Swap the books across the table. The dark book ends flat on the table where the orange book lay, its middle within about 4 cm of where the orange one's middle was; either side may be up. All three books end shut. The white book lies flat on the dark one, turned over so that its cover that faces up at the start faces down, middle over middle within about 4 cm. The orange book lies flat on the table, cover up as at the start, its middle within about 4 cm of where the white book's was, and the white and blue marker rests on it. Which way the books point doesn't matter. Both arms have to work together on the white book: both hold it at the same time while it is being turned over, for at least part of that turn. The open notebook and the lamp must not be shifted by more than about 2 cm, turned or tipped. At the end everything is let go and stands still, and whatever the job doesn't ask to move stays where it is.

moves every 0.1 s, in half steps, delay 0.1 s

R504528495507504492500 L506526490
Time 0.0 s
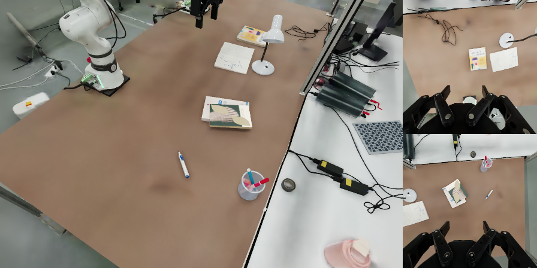C553 R512590432500600492445493417089e406542487 L623591657491600503445498416088e531542717

R508556489511506483500 L514550479499498498500
R512580485518510475500 L519574468
R504592482522512473500 L521586462
R496590484523510470495 L518590461501496497500
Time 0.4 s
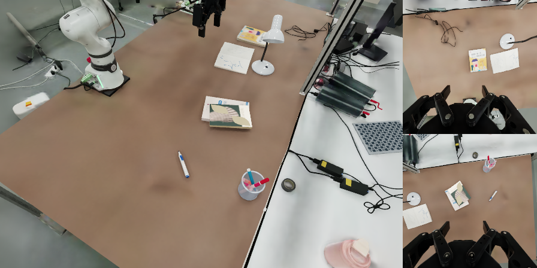C553 R516598430506600497442501418089e406542487 L625597654491600503445498416088e532542717

R491584487523510470495 L517586460
R491580491522510468491 L518584461501494497500
R492578493522510468495 L517580464500494496500
R495578494522510468491 L520580465500494496500
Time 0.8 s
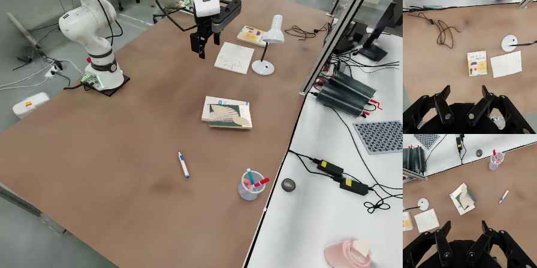C553 R517613427519598509439519423082e404541486 L628611649491600503446498416088e535543715

R496578493523510470500 L521580467500496496500
R497578490523510470492 L521580467502496495500
R501578488524510472495 L521582467502496495500
R505582484524510472491 L521582467502496495500
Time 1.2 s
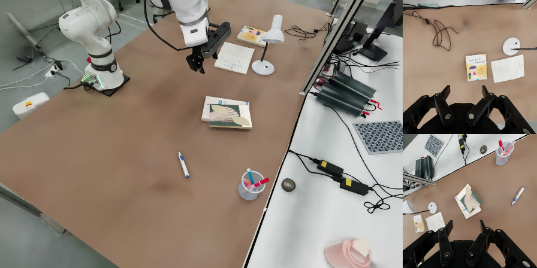C553 R518626425533592519439536429073e403541485 L631623643492600501448497415088e539544712

R510584481524510472495 L523582466503496496500
R513588477524510472491 L524582467503496496500
R514590475525508474500 L525580467503496494500
R514588475525508474491 L525582467503496494500
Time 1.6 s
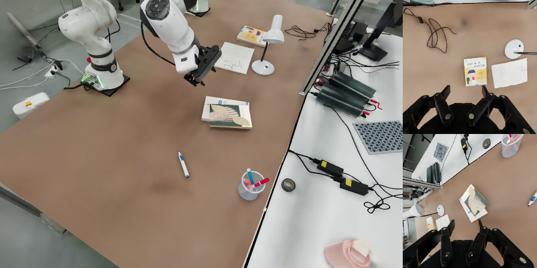C553 R518639424546584529442553438064e406543481 L634636638493600501449497414088e544547709

R516588474524508476500 L525582467503496494500
R516586474524510476491 L524582467502496495500
R516586474526510476500 L525582467502496495500
R515586477527508475491 L525582467502496495500
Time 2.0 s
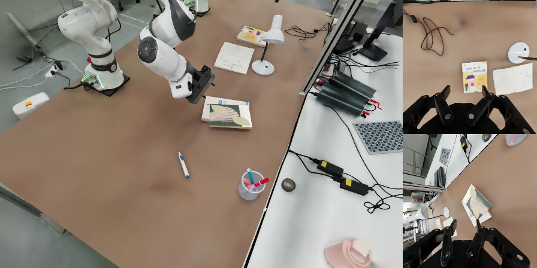C553 R520653421556574537446567449055e412546474 L637649633494600501450497413088e549550705

R514584479527506475495 L525580467503496494500
R516582478529504474500 L525580467503496494500
R521578476529504474500 L526580464502496495500
R523578475527504475500 L528580463502496495500
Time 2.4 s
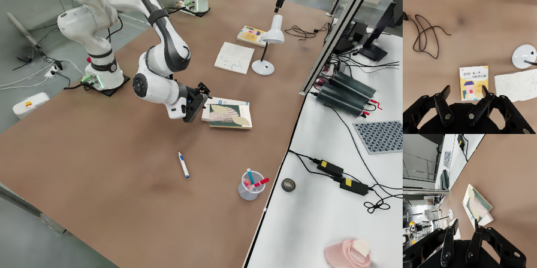C553 R520667420565562545452579461048e419552464 L639662629495600501452498412088e555555701

R526580476527504475500 L533580463502496495500
R526554480519504479500 L534580462502496495500
R523526484511502486500 L536580461502496495500
R522498486503502489500 L537580463502496495500
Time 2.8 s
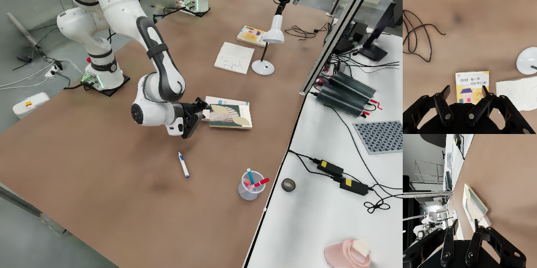C553 R520680418570551550458586472048e425561454 L641675624496600500453498412088e560560696

R522478491502500490500 L537582463503496494500
R519472493500502491500 L531556473503496494500
R515476494501502493500 L530552475503496494500
R507484496502502495500 L528544476503496492500
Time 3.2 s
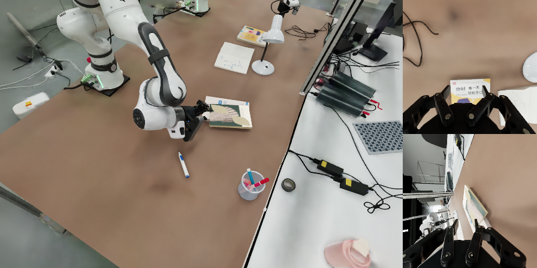C553 R522681417571549551460587473048e426563452 L643687620496600500454498411088e565567692

R501488497 L527542479503498492500
R497494499 L523530484502498495500
R497496499 L520528487
L521524489502498495500
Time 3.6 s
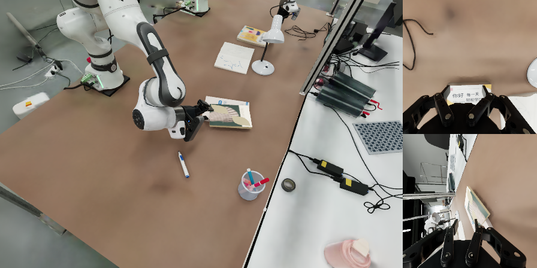C553 R523679416573547550461588474048e426563452 L645694618497600500455498411088e568571689

R500500504 L521522489502498495500
R500500504 L520520490502498495500
L518520491503498494500
L518518491503498494500
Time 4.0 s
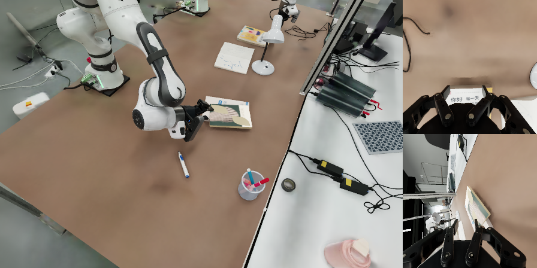C553 R523679417573547551461589474048e426563451 L646697617497600499455498411088e569574688

L518518491503498494500
L518516491502498495500
L517510494
L517504494
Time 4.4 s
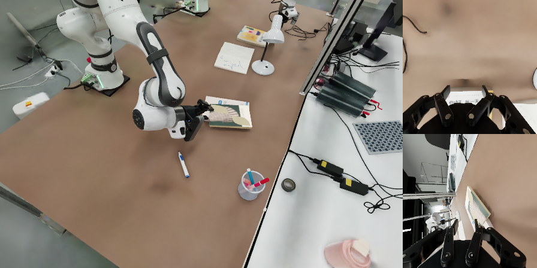C553 R523679417573546551462589474048e426563452 L646700617497600499456498410088e570575687

L516500496
L515498494
L514498497
L513498495
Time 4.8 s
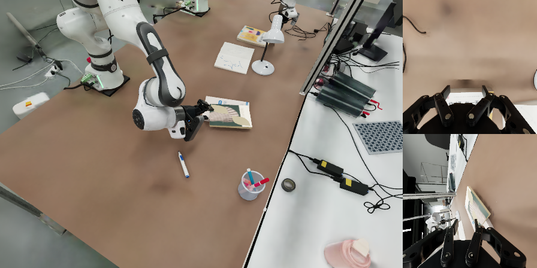C553 R523679417573546551462589474048e426563452 L646701616498600499456498410088e570576687

L512498496
L507500496
L504502498
hold
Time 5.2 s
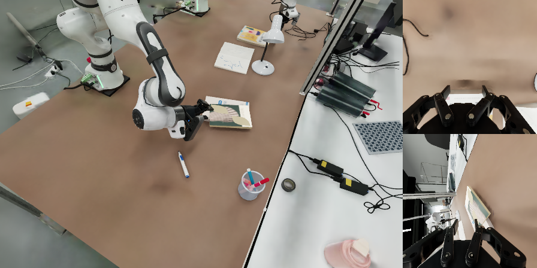C553 R523679417573546551461589474048e426563452 L648700616500600500456500410088e570576686

hold
hold
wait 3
R501530497 L500514500
R500558496500498500500 L502532499
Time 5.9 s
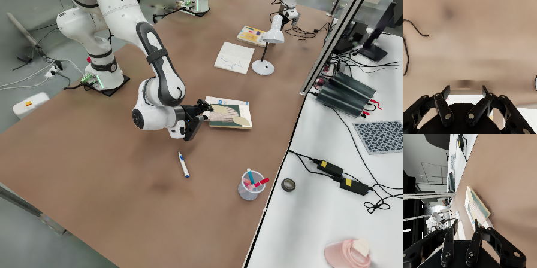C553 R523679417573547550461588474048e426563451 L648701616500600500456500410088e570577686

R502586495500496500500 L502546499
R507606492 L504556498
R512612489502494499500 L502554499
R519610485 L501546497
